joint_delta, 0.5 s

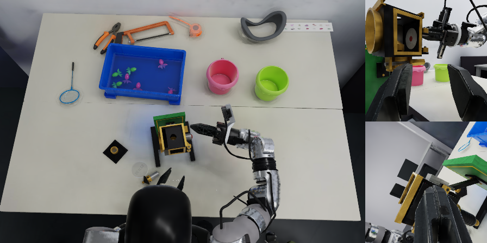R joints -52 -45 19 30 79 57 55, 327 -69 218, 23 97 2, 51 -10 -86, 0. L joints -7 14 -53 24 21 -59 44, 196 -18 148, 78 -44 45, -49 -87 0, 38. Camera 24 -32 1079, 35 0 -94, 2 -100 1

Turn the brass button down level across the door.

R481479518542469498559500 L500500500500500500500501
